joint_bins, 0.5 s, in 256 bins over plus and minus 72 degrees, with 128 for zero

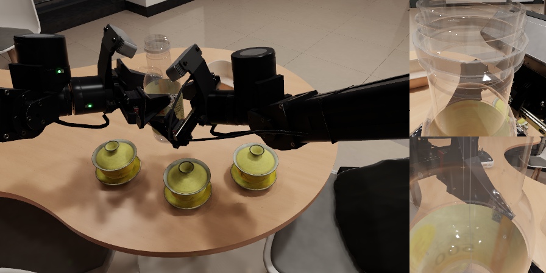R joints 29 115 77 24 -36 -10, 453 57 185, 39 89 -22, 92 -40 0, 87. L joints -16 104 70 16 48 14, 452 55 221, 43 -88 -22, -90 -44 2, 64. Camera 9 -11 510, 74 -1 -67, -3 -100 -2

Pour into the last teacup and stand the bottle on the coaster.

128 128 128 128 128 127 67 128 128 128 128 128 128 69
